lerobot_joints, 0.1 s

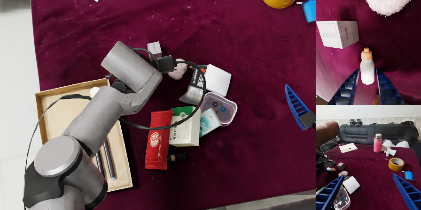R joints 28 -8 -31 -132 97 -51 34, 344 -307 255, 93 28 -24, 29 -96 -3, 102. L joints -66 14 -61 -41 -137 -59 -49, 527 71 19, 34 2 -94, -94 -4 -34, 36. Camera 166 64 1010, 24 -5 -97, -20 -98 0
{"right_j1.pos": 27.9, "right_j2.pos": -8.4, "right_j3.pos": -30.8, "right_j4.pos": -132.5, "right_j5.pos": 96.6, "right_j6.pos": -50.6, "right_j7.pos": 34.4, "right_grip.pos": 100, "left_j1.pos": -65.7, "left_j2.pos": 14.2, "left_j3.pos": -60.8, "left_j4.pos": -41.3, "left_j5.pos": -137.4, "left_j6.pos": -58.6, "left_j7.pos": -49.4, "left_grip.pos": 35}

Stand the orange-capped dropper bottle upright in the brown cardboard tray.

{"right_j1.pos": 27.9, "right_j2.pos": -8.4, "right_j3.pos": -30.8, "right_j4.pos": -132.5, "right_j5.pos": 96.6, "right_j6.pos": -50.6, "right_j7.pos": 34.4, "right_grip.pos": 100, "left_j1.pos": -65.8, "left_j2.pos": 14.1, "left_j3.pos": -60.7, "left_j4.pos": -40.8, "left_j5.pos": -137.0, "left_j6.pos": -58.1, "left_j7.pos": -48.9, "left_grip.pos": 29}
